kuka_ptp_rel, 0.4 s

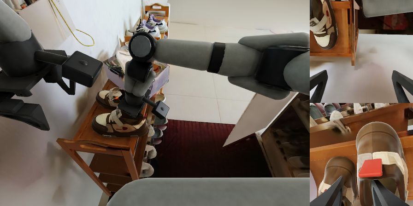R joints -63 2 -66 -90 -85 -77 -42, 422 142 56, 22 14 -97, -90 42 -15, 38. L joints -145 92 -115 -127 18 18 -91, 263 253 258, 0 -1 -100, -99 12 0, 89. Torso joints 360. Base. Camera 65 62 471, 69 2 -72, 0 -100 -2

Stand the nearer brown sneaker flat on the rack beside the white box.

R: PTP_REL {A1 -2.30, A2 -0.49, A3 -3.92, A4 1.87, A5 -2.20, A6 3.86, A7 5.49}
R: GRIP(37.8)
